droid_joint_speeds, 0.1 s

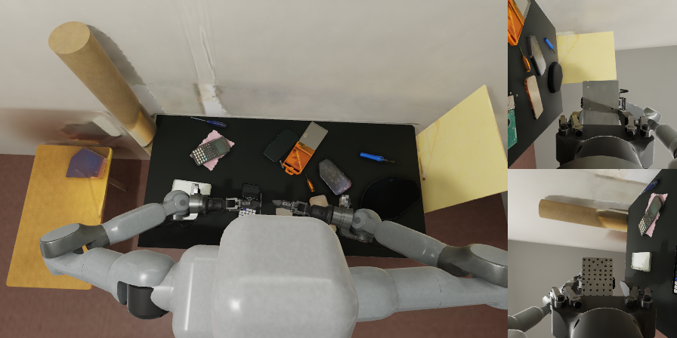R joints 24 5 -113 117 119 -13 -46, 256 -79 256, 21 97 -11, 9 -13 -99, 77. L joints 39 -28 42 -108 -109 25 38, 249 -17 249, 6 -100 3, -8 3 100, 64. Camera 63 -2 1274, 29 0 -96, 4 -100 1

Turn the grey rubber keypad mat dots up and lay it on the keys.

[-0.07, 0.12, -0.01, -0.04, 0.08, 0.08, -0.10, 0.14, 0.05, -0.14, 0.03, 0.19, 0.12, -0.02, 0.33, 0.36]
